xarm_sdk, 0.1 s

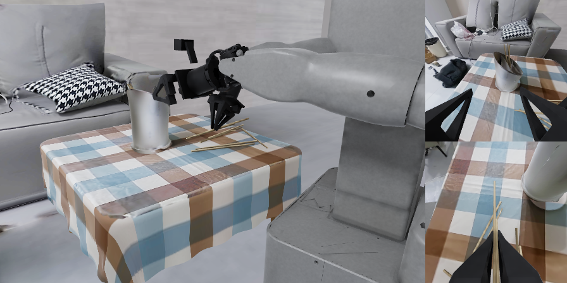R 445 83 64, 1 60 -80, 100 -8 -5, 8. L 450 259 188, 93 3 -37, 2 -100 -3, 89. Camera -115 792 329, 59 -74 -33, -78 -63 0
right.set_servo_cartesian([445.4, 83.4, 63.5, -176.2, -37.0, 83.1])
right.set_gripper_position(77)
left.set_servo_cartesian([449.6, 258.6, 187.9, -175.6, -68.3, -2.7])
left.set_gripper_position(842)

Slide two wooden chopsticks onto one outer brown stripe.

right.set_servo_cartesian([405.6, 77.9, 58.1, -174.8, -36.5, 80.8])
right.set_gripper_position(0)
